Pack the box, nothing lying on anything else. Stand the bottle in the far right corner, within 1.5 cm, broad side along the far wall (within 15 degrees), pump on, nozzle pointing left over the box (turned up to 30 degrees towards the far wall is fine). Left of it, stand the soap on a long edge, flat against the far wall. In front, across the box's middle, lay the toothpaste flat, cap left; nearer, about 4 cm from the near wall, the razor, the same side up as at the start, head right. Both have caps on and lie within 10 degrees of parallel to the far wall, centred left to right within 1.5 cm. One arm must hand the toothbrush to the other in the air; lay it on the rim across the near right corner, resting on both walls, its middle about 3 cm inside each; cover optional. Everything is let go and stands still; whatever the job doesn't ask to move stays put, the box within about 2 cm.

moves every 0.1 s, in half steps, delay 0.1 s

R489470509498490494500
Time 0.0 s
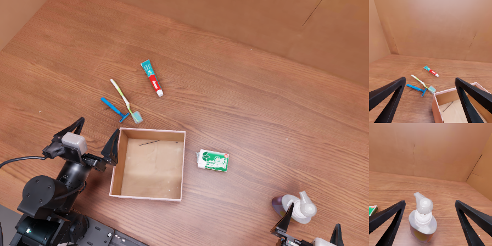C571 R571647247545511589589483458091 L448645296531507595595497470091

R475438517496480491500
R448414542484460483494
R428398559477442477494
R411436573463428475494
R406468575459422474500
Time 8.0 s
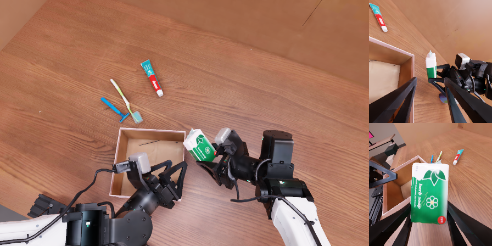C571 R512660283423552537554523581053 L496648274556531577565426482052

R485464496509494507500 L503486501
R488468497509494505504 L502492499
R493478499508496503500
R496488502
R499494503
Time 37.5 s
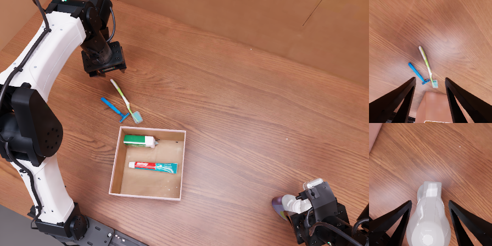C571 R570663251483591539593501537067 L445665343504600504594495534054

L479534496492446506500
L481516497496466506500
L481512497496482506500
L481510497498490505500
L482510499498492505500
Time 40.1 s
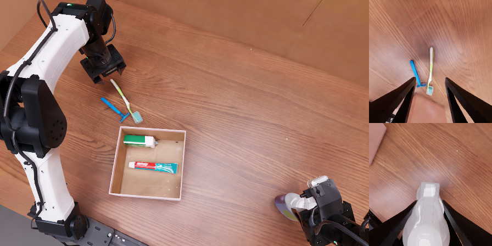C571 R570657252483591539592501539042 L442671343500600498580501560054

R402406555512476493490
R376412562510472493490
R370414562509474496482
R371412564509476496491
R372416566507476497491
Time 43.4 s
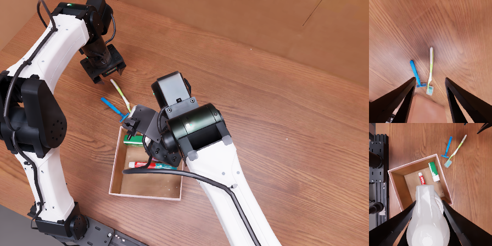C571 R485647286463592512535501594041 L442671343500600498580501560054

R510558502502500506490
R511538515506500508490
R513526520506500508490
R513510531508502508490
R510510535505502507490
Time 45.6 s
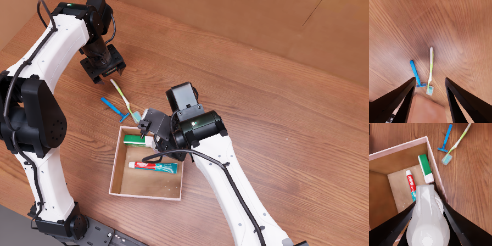C571 R486662293459590514534500594041 L442671343500600498580501560054

R504506500
R504504500
R503504501
R503504501
R503504501
R503504501
R503504501
R503504501
R503504501
R503504501
R503504501
R503504501499502498518
R503504501499502498518
R503500497497502499512
R499492492
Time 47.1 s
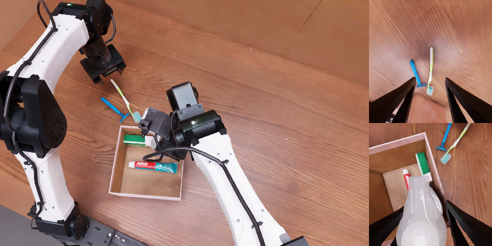C571 R486664294460590515533499594057 L442671343500600498580501560054

R499492492
R499492492
R498482496499502503500 L500514496498500501495
R500472500502502504500 L499528492496500502495
R505452502506502504500 L501554491496500502492
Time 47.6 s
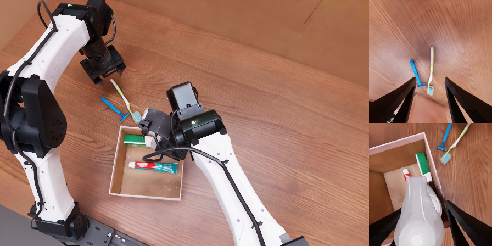C571 R487664294460591515533499594057 L442672342500600497580502560051

R512434502506502504500 L502574495498498501492
R519404498509502505500 L501576497498498501492
R524378496512500508500 L501574497498498501493
R522386491512498508500 L501556502498498501495
R518398486512496508500 L501542502
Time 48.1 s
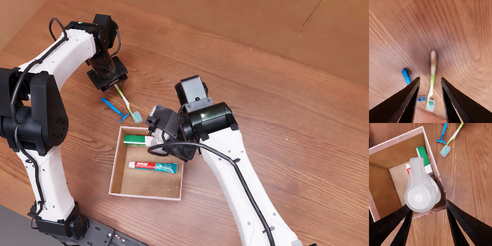C571 R493657292464593511537504593057 L442685341500600498580501560038

R503424488512494508500 L500528504500498500500
R494444492512494508500 L501522506
R488450497513494510500 L499516503
R488450497513494510500 L501512502
R488450497513494510500 L501510502
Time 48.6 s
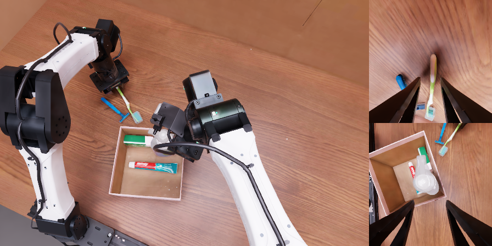C571 R496652291464593511536503593057 L442689342500600498580501560037

R487450495513496510500 L501510502
R488456497510496509500 L501508502
R489472496505496507500 L501510502
R491490499 L498508501
R495502498 L500506500
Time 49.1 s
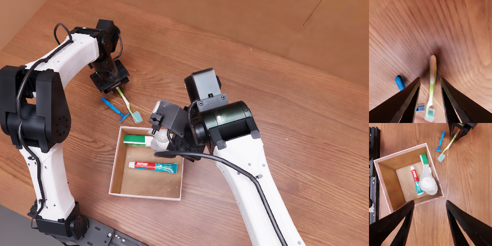C571 R495646291461591516535499594057 L442690342500600498580501560037

R496502500
R497504499
R499504498
R500508500
R500508500
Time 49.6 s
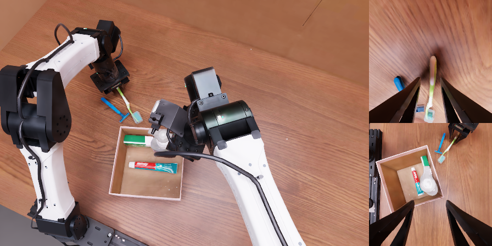C571 R495645290460590515534499594057 L442690342500600498580502561037

R500508500
R500508500
R501508502
R501508502
R500508500 L500500500502500499493
R500506500 L500500500500500500493
R500506500 L500498500500500500486
R501506502 L498496501500500500486
L498496501500500500486
L498496501500500500489
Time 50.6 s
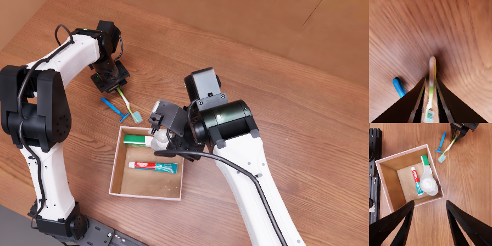C571 R495646291460590515534500594057 L442691342500600498580501561017

L501496502502500499491
L501496502502500499493
L501496502500500500494
L500496500500500500495
L501496502
R494498496510494498500 L502474514506500499492
R486498493518490497500 L503452527511500500492
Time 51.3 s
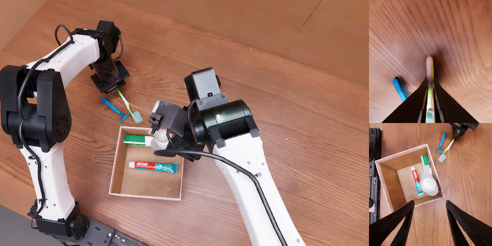C571 R495646291460590515534500594057 L442691342500600498580501561009

R468482492540476492500 L499430509506496498492
R452460484560464487500 L496416491501492497492
R444438485578456484495 L489412455499468492492
R446438486584454482495 L484404442503446488492
R445470489582454478495 L475398421506422482492
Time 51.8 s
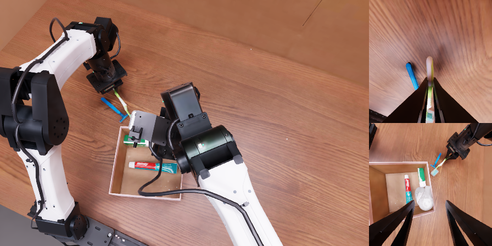C571 R483641293455581538516465592054 L441682336501600492575505566009

R444502491581454476500 L470406410504406479492
R438522492582456473500 L472410410503398477492
R434526493585456475500 L477412412502396475492
R430516495587458476495 L479412415502396473492
R428512498587458476495 L478412414502396473492
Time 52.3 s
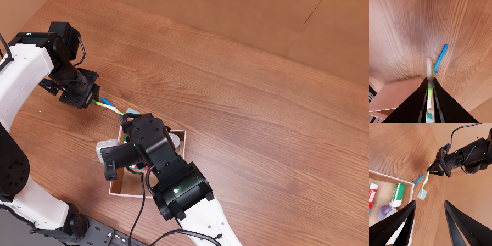C571 R465637295441549564489416553050 L434665319515599498527498596009

R422528501587460474500 L479414415502396473492
R419550500583460471500 L478414418503396472492
R434560493565466470500 L483428435502414475492
R449556487549472472500 L488442453504432479492
R471536484531482480500 L498470475502458484492
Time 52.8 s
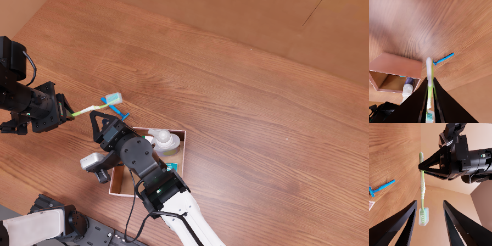C571 R448637299427514567476403494047 L428648303525596514466495594009

R484520483517488488500 L503488486500476489492
R494510485508494492500 L505496491499488492492
R496508486503496497500 L506498493499494494492
R497510488 L504498494
R497510488 L503498492
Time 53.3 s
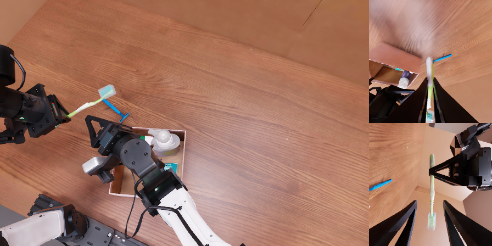C571 R446639298424512564471406482047 L427645302528594518454497589009

R498510490 L502496495
R501512493 L503496497
R502508495
R501504497
hold
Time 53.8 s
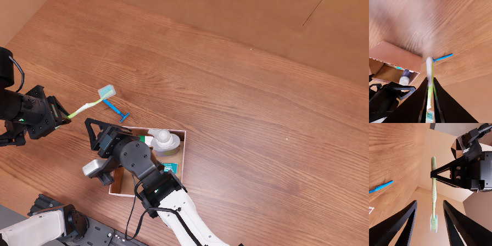C571 R445641297423512563470406482047 L428645301529594518453498588009

hold
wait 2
R489478515504500505493
R475456528508500508493
R459452546510500509492
R447454555509500511495
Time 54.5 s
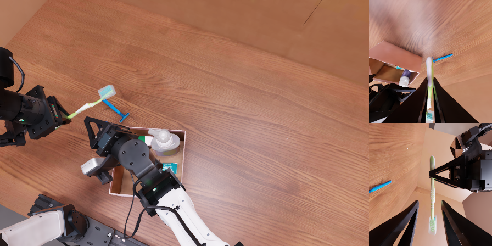C571 R444639298423510563472406481039 L428645301529594518453498588009

R451480547504500505500
R459502537
R473514524496500500500
R482518519495502498500
R489510515
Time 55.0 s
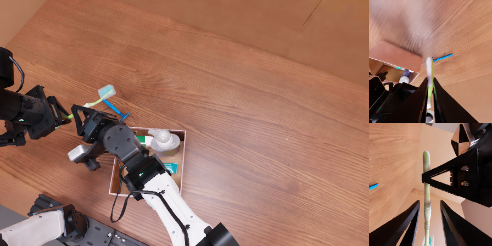C571 R436639305422509562473406479036 L428645301529594518452498588009

R493496514
R494486511502502504493
R495482513502502504493
R495484513502502504486
R495484513502502504486
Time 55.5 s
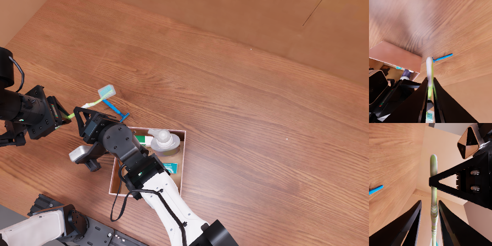C571 R435642305422511562472406481027 L428645301529594518452498588009

R496488511502502504486
R499496507499502503489
R500500504498502501491
R500498504498502501492
R502498504498502501495
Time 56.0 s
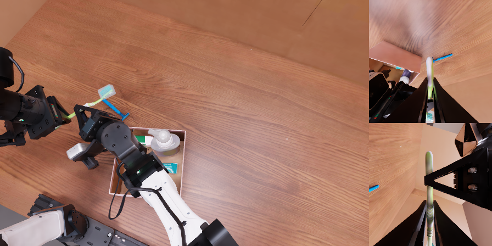C571 R435640306422510562473406480011 L428645301529594518452498588009

R502498504498502501495
hold
hold
hold
hold
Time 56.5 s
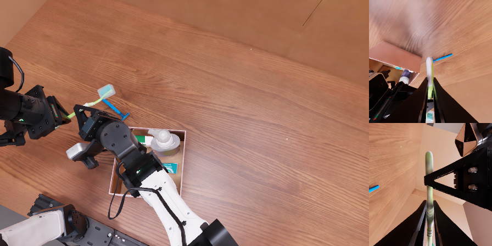C571 R434640306422510562472406481011 L428645301529594518452497588009

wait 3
L500500500500500500526
L500500500500500500526
L500500500500500500519
R500502496
R498504494
R498504494
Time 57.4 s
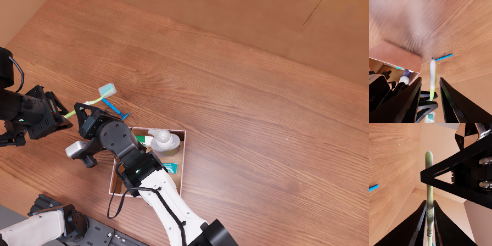C571 R435639307423510563473405482011 L428645301529594518452498588034

R498504494 L491468508506500504500
R498504494 L483436516513500505500
R498504496 L474408520518510507500
R498504496 L466402521519520509500
R522508491492500497490 L467436529520548511500
R543512484481504495490 L471470543522574515500
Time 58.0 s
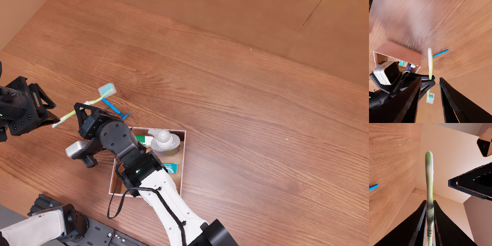C571 R435640307423510563473406482011 L425632300528594521457493590034

R591492474462510497490 L482502545520596515505
R629440471451516503490 L489516541522606515505
R655384477451522512490 L502532534523612514505
R658366478451526519490 L512542528524614511500
R653402471449524518490 L518542527528614510500
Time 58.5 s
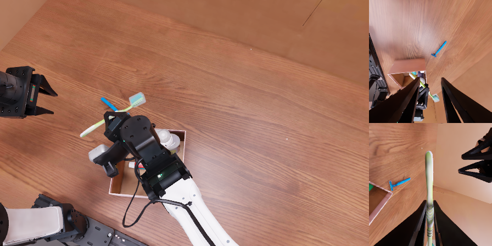C571 R456640302432538562463408516011 L423635306532594513512483598040

R646438470445522515490 L524544531530616509500
R644466471445522513490 L524546531529616507500
R641466474450520515490 L525546533529616507500
R639464475452520516490 L525546533531616506506
R639464475454520513490 L525546533532616504506
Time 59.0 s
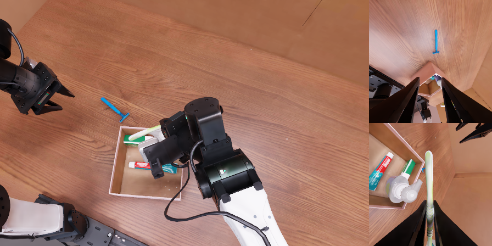C571 R490639296444566551470427562011 L427642310534594506571470564042

R638468476455518513490 L525544533534616503505
R637476478458516509490 L526542535536616502500
R639496484455514506490 L525538539538616501500
R642516485451514503490 L527534543539616501500
R643528484451514503490 L526536545539616499500
